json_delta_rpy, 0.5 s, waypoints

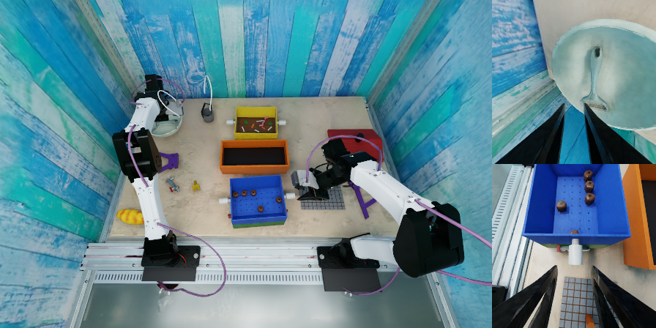R 197 -145 113, -6 63 -78, 100 9 0, 43. L 581 430 106, 49 35 -80, -82 -12 -56, 26. Camera -108 22 852, 49 3 -87, 1 -100 -2

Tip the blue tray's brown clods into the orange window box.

{"right": {"position": {"x": 2.1, "y": 0.5, "z": 0.2}, "rotation": {"roll": 0.2, "pitch": -0.6, "yaw": 0.0}, "grip": 0.48}, "left": {"position": {"x": -95.9, "y": -60.2, "z": 22.2}, "rotation": {"roll": -10.6, "pitch": 7.0, "yaw": -4.3}}}
